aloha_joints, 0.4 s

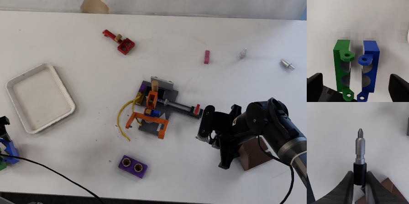R joints 14 81 -54 15 62 -64, 230 -159 150, 4 24 -97, 97 -25 -2, 14. L joints 39 100 -63 -1 66 10, 206 482 91, -13 -9 -99, 54 -84 0, 79. Camera -1 -14 873, 43 4 -90, 6 -100 -2
[0.688, 1.751, -1.093, -0.026, 1.145, 0.177, 0.79, 0.246, 1.417, -0.941, 0.261, 1.076, -1.113, 0.14]

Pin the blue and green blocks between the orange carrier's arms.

[0.695, 1.759, -1.075, -0.026, 1.132, 0.185, 0.79, 0.224, 1.404, -0.928, 0.273, 1.077, -1.167, 0.00]
